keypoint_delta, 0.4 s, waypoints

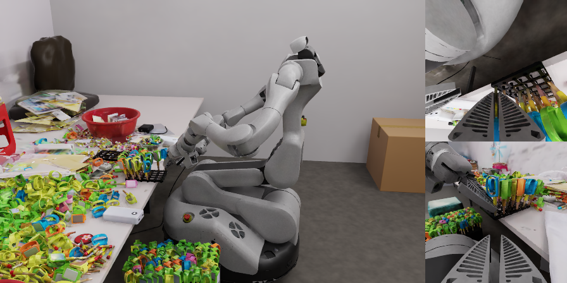R -159 812 1904, -57 40 -72, -78 0 62, 18. L -219 783 1815, -50 71 50, -71 0 -70, 6. Base. Camera 829, 0 34 94, 100 0 0

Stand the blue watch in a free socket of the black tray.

R500500500504501497497501503 L500505501504501504496501495 B500500500
